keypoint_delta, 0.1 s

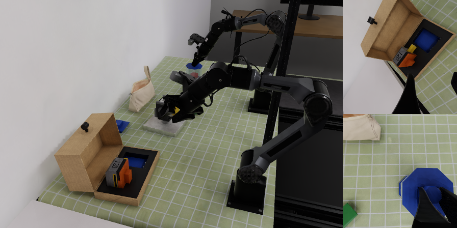R 118 577 1455, -47 86 20, 37 -2 93, 22. L -10 489 794, -66 71 25, 74 53 42, 50. Camera 745, 0 52 86, 100 0 0

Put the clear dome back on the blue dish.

R500516501508500518492501478 L500500500503502502496497498
